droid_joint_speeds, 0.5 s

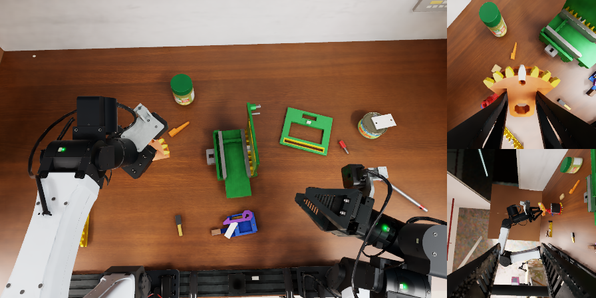R joints -13 19 20 7 -77 95, 160 -115 298, 44 90 3, 6 1 -100, 61. L joints -2 75 65 -56 10 38, 304 212 185, 40 -19 -90, -64 -76 -13, 40. Camera 67 31 785, 36 0 -93, -2 -100 -1

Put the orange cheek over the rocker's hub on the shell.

[0.00, 0.00, 0.00, 0.00, 0.00, 0.00, 0.36, 0.19, 0.50, 0.42, -0.35, -0.16, 0.75, 1.00]
